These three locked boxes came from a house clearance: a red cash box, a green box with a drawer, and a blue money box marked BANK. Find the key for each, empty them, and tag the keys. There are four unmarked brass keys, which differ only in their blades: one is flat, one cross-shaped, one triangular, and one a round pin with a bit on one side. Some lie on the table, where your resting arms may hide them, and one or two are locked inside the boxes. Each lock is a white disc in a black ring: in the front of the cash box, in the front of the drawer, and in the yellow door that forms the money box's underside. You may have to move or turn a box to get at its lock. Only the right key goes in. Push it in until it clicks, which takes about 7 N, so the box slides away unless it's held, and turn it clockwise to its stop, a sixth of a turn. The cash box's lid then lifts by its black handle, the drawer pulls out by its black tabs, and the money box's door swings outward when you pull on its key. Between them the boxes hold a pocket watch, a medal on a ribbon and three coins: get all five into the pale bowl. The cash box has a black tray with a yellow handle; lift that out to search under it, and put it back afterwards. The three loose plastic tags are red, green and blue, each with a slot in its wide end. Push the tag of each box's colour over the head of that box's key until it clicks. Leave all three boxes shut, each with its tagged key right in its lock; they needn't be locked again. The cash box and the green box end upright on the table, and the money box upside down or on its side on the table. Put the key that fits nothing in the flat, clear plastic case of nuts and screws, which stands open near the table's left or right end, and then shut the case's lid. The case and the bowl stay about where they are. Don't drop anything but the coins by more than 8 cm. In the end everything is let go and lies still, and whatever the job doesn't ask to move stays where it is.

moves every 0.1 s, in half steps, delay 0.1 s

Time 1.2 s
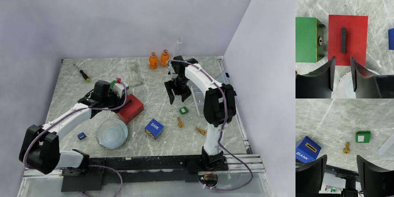C558 R543717377493599492594509532062 L466709371551568553573499431031

R574554492450478462500 L511486513508508494500
R564530489460482468500 L507490510506506495500
R553514490468486476500 L505492506505504496500
R541496489478490482500 L505494506505504496500
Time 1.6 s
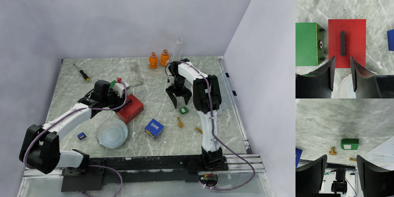C558 R550728378509596472592502538062 L467708372553566554571500430031

R531486487485494487500 L503496505
R524480486488496490500
R521480488490496494500
R520480490490496494500
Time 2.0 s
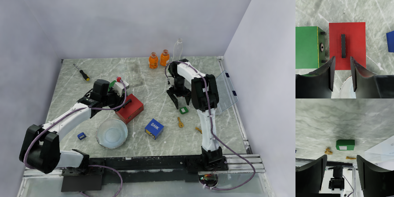C558 R551729378512594469592501539062 L468707373555564554570500429031

R518482491493496495500 L501504497
R516484492493498495500
R513492489494500496500
R507494492495500498500
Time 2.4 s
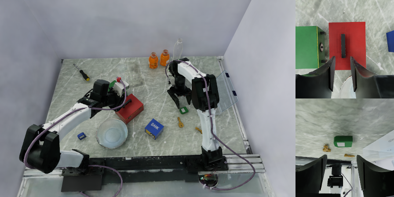C558 R553727377514594468591500541062 L468707372555564554570500429031

R503500496
hold
hold
hold
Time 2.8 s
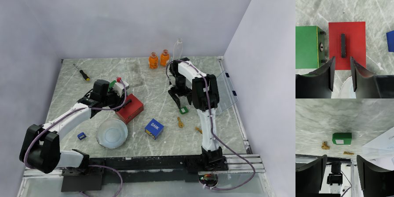C558 R554726376515593466591500541062 L468707372555564554570500429031

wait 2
R499520498 L507514510
R500540496500498500500 L516528519
R500560496 L524540526498498501500
R501572493 L528544529
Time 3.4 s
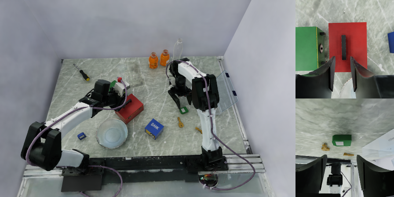C558 R554729376515593467591500541062 L469711374555565552569499428031

R500568496 L525530528
R499556498 L520516528504494498500
R499536498 L513502522505494497500
R499522498 L508494516505494497500
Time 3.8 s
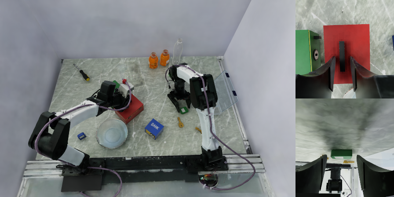C558 R554737376515593466591500541062 L472717376554567551569499428031

R500514496 L504490513505496497500
R501512493 L501490511504496498500
R502512490 L501492506
R502510490 L501494506
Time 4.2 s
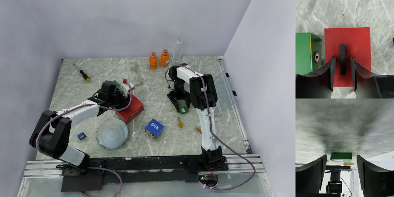C558 R554737377515593467591500541062 L473717377555565552570499428031

R501508493 L501494506
R499504498 L500494504
R499504498 L502494504
R499504498 L502494504
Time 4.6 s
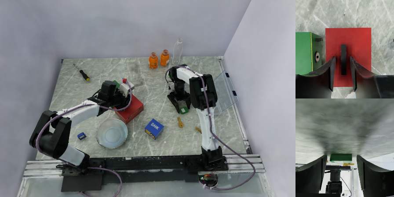C558 R554738376515593466591500541062 L473717377554565553571499429031

R497504499 L502494504
R496504502 L502494504
R495504503 L502494504
R495504503 L502494504
R495504503 L502494504
R496502502 L502494504
R496504502 L502494504
R496502502504500503460 L502494504502500499470
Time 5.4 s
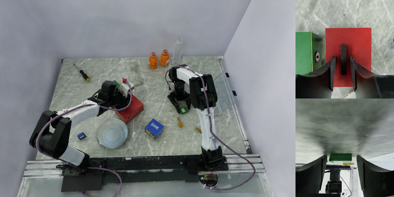C558 R555738375516592465591500542062 L473717378554565553571499429031

R495502503504500503460 L501494502502500499470
R495502503504500503460 L501498502500500500481
R493502508504500503460 L500498500500500500491
R495502507504500503460 L500498500500500500491
